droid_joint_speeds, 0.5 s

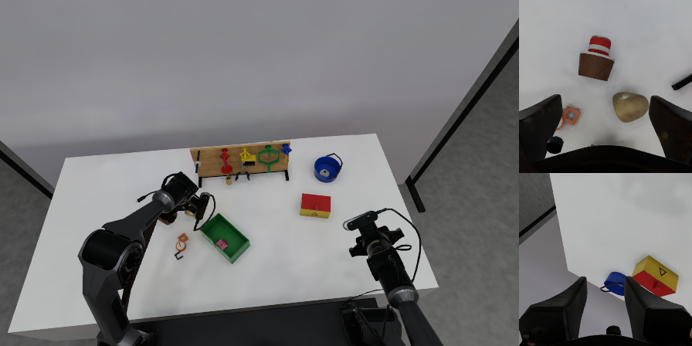R joints -9 55 -22 -28 28 -3, 223 -364 215, 59 -27 -76, -16 89 -44, 39. L joints -26 113 -78 33 57 75, 403 228 167, 30 36 -88, 87 -48 10, 86. Camera -89 -33 1042, 56 -3 -83, -8 -100 -2

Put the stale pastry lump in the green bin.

[0.00, 0.00, 0.00, 0.00, 0.00, 0.00, 0.60, 0.31, 0.73, -0.88, -0.84, 0.20, 0.15, 0.11]
